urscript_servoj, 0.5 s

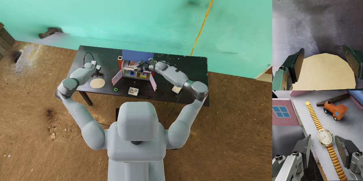R joints 27 54 -73 73 80 -23 -21, 684 0 151, 42 64 -64, 84 -55 0, 41. L joints -40 -52 110 -62 -120 37 3, 672 353 26, 32 -7 -94, -20 -98 1, 61. Camera -142 7 1274, 47 -1 -88, 0 -100 1
servoj([0.4630, 0.9451, -1.2675, 1.2724, 1.3879, -0.3937, -0.3685]) # right
rq_move(150) # right
servoj([-0.7023, -0.9025, 1.9221, -1.0771, -2.0983, 0.6488, 0.0533]) # left
rq_move(99) # left

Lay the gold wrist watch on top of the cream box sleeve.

servoj([0.4637, 0.9572, -1.2732, 1.2559, 1.3920, -0.3916, -0.3711]) # right
rq_move(185) # right
rq_move(97) # left
